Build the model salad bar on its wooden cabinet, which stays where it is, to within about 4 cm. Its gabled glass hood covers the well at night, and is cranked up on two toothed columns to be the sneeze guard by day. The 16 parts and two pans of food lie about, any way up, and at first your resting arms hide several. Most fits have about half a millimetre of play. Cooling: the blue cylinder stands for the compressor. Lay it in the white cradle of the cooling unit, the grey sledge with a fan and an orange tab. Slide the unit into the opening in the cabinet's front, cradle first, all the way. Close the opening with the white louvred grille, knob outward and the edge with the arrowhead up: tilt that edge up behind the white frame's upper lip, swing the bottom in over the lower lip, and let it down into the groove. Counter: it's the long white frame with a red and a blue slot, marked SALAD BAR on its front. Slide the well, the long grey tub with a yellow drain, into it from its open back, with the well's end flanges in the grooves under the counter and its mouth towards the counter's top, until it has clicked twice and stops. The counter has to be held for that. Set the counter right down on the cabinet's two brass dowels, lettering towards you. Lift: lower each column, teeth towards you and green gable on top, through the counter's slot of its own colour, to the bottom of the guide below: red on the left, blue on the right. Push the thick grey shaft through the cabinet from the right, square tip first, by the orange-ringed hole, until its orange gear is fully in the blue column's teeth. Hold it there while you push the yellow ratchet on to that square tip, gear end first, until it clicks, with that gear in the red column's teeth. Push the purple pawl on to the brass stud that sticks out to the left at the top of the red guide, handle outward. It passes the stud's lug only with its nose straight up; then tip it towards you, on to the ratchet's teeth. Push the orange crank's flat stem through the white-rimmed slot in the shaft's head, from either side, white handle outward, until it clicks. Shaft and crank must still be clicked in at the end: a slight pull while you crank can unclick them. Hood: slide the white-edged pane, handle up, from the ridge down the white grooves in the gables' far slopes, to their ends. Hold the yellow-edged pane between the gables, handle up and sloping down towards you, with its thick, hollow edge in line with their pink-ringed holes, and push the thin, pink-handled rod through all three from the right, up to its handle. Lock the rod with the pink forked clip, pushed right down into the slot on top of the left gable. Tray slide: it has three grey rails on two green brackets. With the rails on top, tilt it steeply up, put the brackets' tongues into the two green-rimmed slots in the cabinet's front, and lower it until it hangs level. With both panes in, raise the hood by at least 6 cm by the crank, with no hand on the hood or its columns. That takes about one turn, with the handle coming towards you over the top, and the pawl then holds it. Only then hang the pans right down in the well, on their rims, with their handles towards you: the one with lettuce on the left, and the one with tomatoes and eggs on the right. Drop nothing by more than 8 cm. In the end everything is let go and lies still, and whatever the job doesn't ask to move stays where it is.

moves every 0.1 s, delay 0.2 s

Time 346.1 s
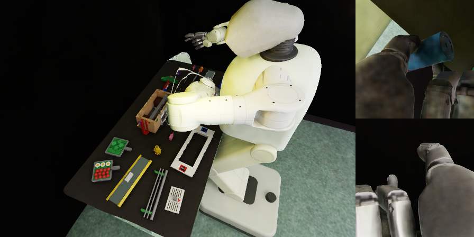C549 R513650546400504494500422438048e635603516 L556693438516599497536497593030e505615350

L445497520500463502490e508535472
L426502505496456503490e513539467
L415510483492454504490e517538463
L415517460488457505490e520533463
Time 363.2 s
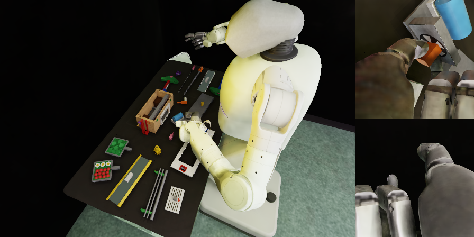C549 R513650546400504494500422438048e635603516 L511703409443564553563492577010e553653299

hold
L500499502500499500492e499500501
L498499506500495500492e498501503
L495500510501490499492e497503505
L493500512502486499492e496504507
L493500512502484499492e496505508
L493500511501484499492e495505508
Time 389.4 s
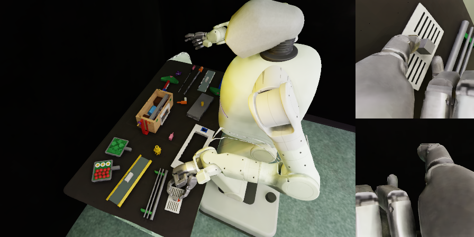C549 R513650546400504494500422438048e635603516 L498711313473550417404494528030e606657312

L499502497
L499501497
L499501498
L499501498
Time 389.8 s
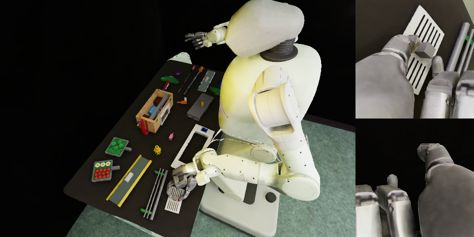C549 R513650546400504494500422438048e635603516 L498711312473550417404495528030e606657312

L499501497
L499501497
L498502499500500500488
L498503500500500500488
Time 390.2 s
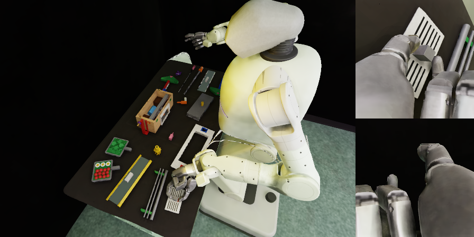C549 R513650546400504494500422438048e635603516 L498712311473550417404495528030e606657311

L498503501500500500494
L499501501500500500488
L500500500500500500488
L501500500500500500495
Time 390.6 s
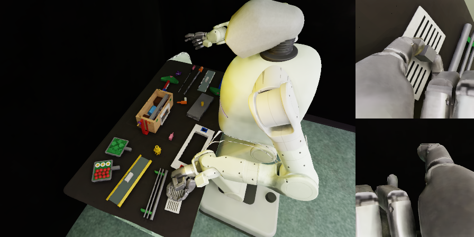C549 R513650546400504494500422438048e635603516 L497713311473549417404495528017e605658312

L500500500500500500495
L500500500500500500495
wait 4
L500497500
L500493500
L500484499
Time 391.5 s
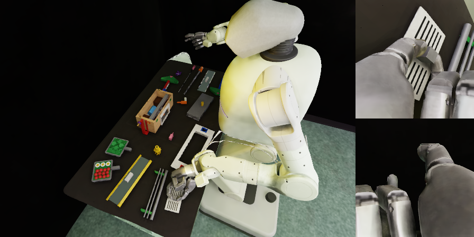C549 R513650546400504494500422438048e635603516 L497713311473549417404494528013e605658311

L500476499
L500485500
L500496500
hold
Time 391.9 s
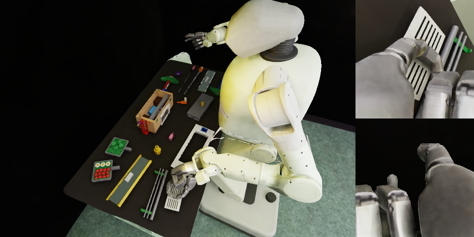C549 R513650546400504494500422438048e635603516 L497706311473550417404494528013e606656310

hold
L495498509500504501490e497501499
L480494533502513503490e489504496
L464486565505524506490e477508494
L458477593506534509490e467510492
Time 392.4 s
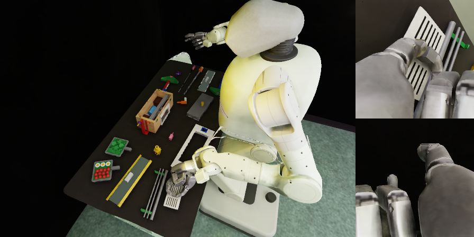C549 R513650546400504494500422438048e635603516 L495705315468550419406493533013e604656309

L463468611505542510490e460510491
L477463619502546511490e455507491
L496463616499547511490e453503490
L514467605497545510490e455499491
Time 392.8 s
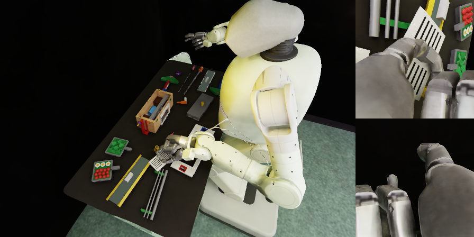C549 R513650546400504494500422438048e635603516 L480694357426548453438479576013e590660306

L526474586495541510490e459496492
L531483565494535508490e466494493
L528491544494526506490e474494495
L517495523496515504490e485496497
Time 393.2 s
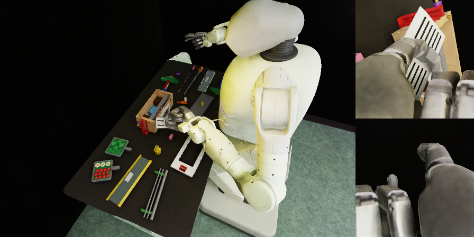C549 R513650546400504494500422438048e635603516 L487682399406534507500479598013e573660302

L506498508498505502490e494498499
hold
hold
hold
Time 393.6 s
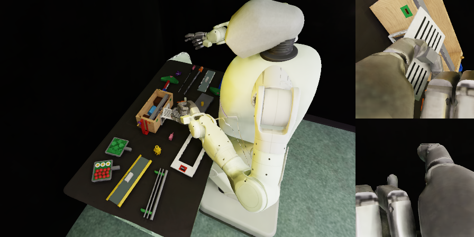C549 R513650546400504494500422438048e635603516 L493680408408531523519484597013e567658301

hold
L501503503500503500490e497500500
L504512511498509499490e490500502
L509524520496515498490e482500504
L512532523495521497490e475499506
L513537520494524496490e471497507
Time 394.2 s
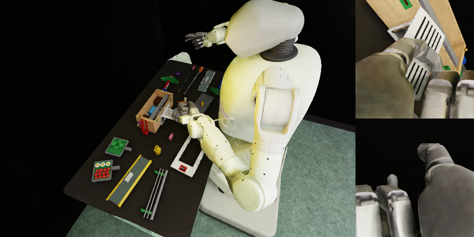C549 R513650546400504494500422438048e635603516 L495684411411532531528486595013e563658301

L513540513493524496490e470495507
L512538506492523495490e471493507
L508532499493519495490e475493506
L504523495495514496490e481493504
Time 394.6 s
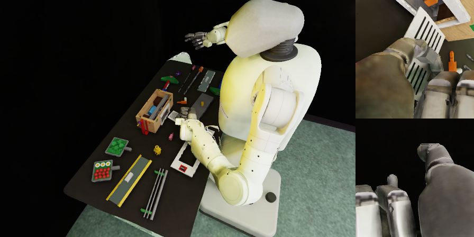C549 R513650546400504494500422438048e635603516 L501701418429542556559492580013e552657304

L502514495496508497490e488495502
L500505498498503499490e496498501
hold
hold
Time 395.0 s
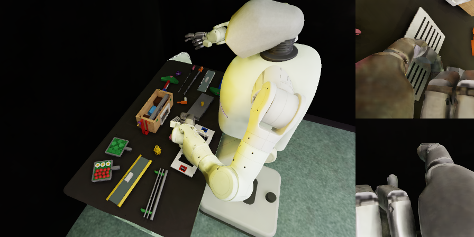C549 R513650546400504494500422438048e635603516 L503709417442550564572495569013e545654306

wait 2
L500501500501500499490
L500503500
L500503500
L500502500501501499490
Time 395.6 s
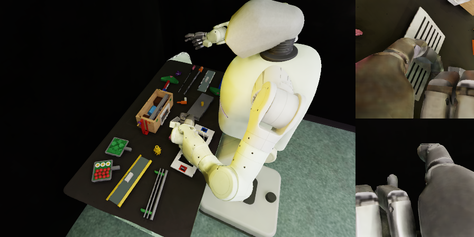C549 R513650546400504494500422438048e635603516 L502710417442550565572494569013e545654306

L500503500e493496500
L499503500e492495500
L498503499501500499490
L499502500
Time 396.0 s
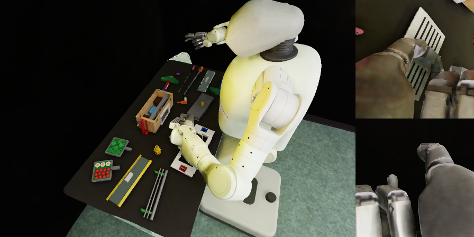C549 R513650546400504494500422438048e635603516 L503711417444550566573493568013e543654306

L500502501
L500502500
hold
Le496497500
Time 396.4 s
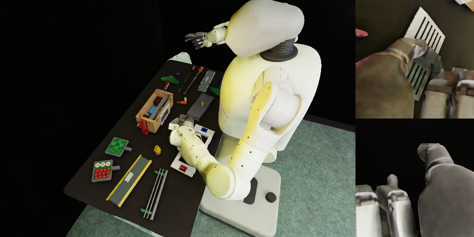C549 R513650546400504494500422438048e635603516 L502712417444550566573491568013e543654306

Le496497500
hold
hold
hold
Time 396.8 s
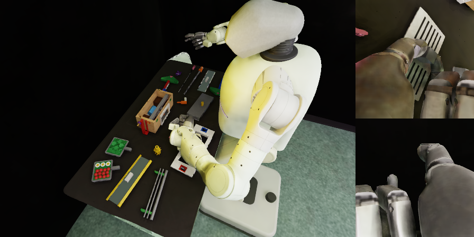C549 R513650546400504494500422438048e635603516 L502713417444550566573491568013e542653306

L500500500500500500519
L500500500500500500519
L500500500500500500514
hold
hold
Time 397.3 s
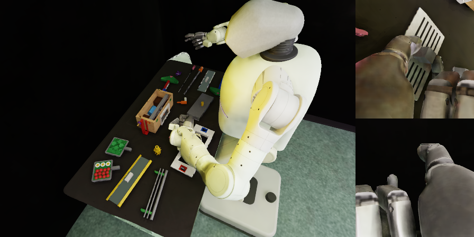C549 R513650546400504494500422438048e635603516 L502712417444550566573491568027e542653306

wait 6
L507492491
L513484482
L513480480
L512478484
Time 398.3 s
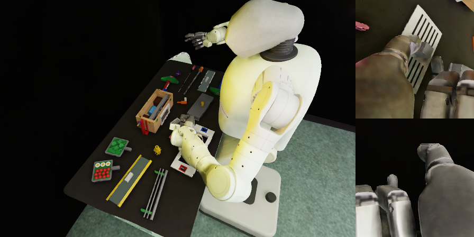C549 R513650546400504494500422438048e635603516 L504710414444549567573491568028e542651303

L507471491
L502465497
L499479499
L499495499
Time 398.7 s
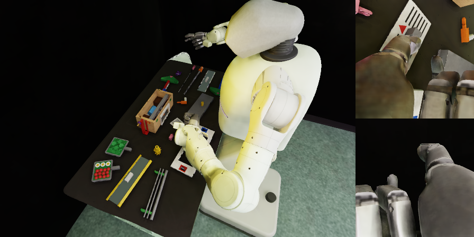C549 R513650546400504494500422438048e635603516 L508698409444550566573491568028e544644295

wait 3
Le500500500
L499500500e500500500
L498501500499500502500e500500500
L496501500499500505500e500500500
L496501500499501506500e499500501
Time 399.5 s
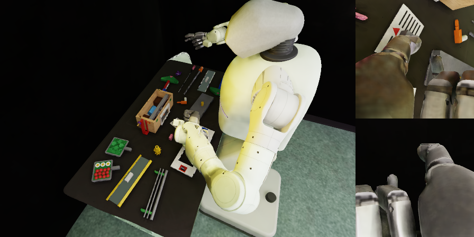C549 R513650546400504494500422438048e635603516 L508695409444550566573492568028e543641294

L495501500499501506500e499500501
L493501500498501508500e499501501
L492500500498501509500e499501501
L491500500498501510500e499501501
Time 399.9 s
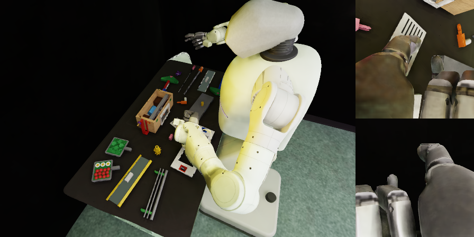C549 R513650546400504494500422438048e635603516 L505696409440546566574500567028e543641294

L491499501498501512500e499501501
L490498501498501513500e498501502
L489497502498502513500e498501502
L488497502498502514500e498501502
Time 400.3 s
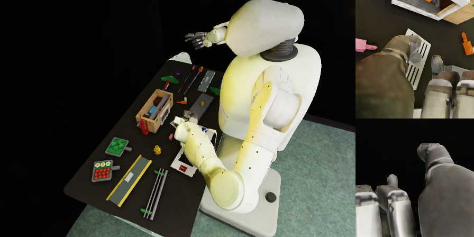C549 R513650546400504494500422438048e635603516 L501695409434537565573515566028e542642295

L488496502498502516500e498501502
L488494503498503517500e498501502
L488492504498503517500e498501502
L488490504499503518500e498501502
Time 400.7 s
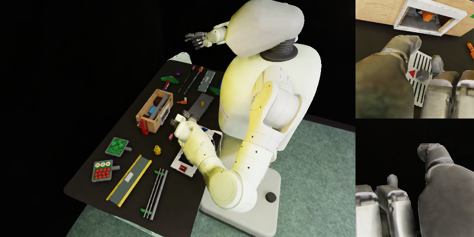C549 R513650546400504494500422438048e635603516 L496694409429524566570534563028e542642295

L489488505499504519500e498501502
L490487506499504520500e498501502
L491486506499505520500e498501502
L493485507499505521500e497501502
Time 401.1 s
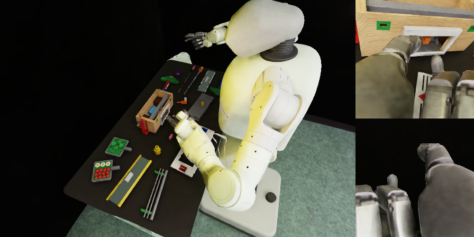C549 R513650546400504494500422438048e635603516 L491689411428505570560554558028e541642296

L494483508499506522500e497501503
L496482509499507522500e497501503
L498481510499507522500e497501503
L502481511499507523500e497501503
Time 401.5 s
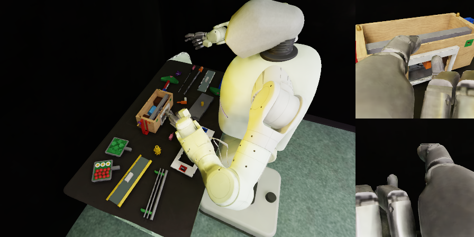C549 R513650546400504494500422438048e635603516 L488682414437484576544573553028e540642297

L505481511500508524500e497501503
L507482511500509523500e497501503
L509483512499510523500e497501503
L512483512498511524500e497501503
